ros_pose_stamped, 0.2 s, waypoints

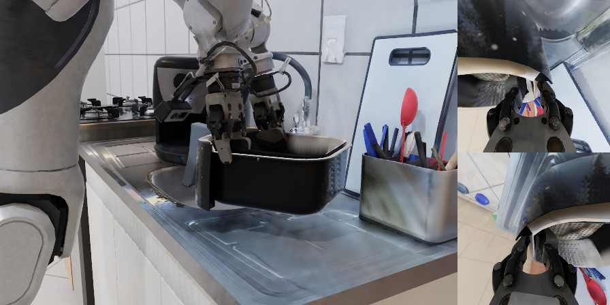R 265 -255 142, 0 -17 -99, 83 56 -10, 17. L 445 -140 135, 22 -19 -96, 83 55 8, 17. Camera -90 -913 320, 46 86 -22, 88 -47 0
right_pose: {position: {x: 0.2655, y: -0.2546, z: 0.1420}, orientation: {x: 0.465, y: 0.881, z: -0.076, w: 0.040}}
right_gripper: {position: 0.0170}
left_pose: {position: {x: 0.4454, y: -0.1402, z: 0.1346}, orientation: {x: 0.471, y: 0.870, z: -0.033, w: 0.145}}
left_gripper: {position: 0.0168}

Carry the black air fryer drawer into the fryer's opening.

right_pose: {position: {x: 0.2690, y: -0.2547, z: 0.1448}, orientation: {x: 0.465, y: 0.881, z: -0.073, w: 0.047}}
right_gripper: {position: 0.0000}
left_pose: {position: {x: 0.4455, y: -0.1424, z: 0.1367}, orientation: {x: 0.470, y: 0.870, z: -0.035, w: 0.146}}
left_gripper: {position: 0.0000}
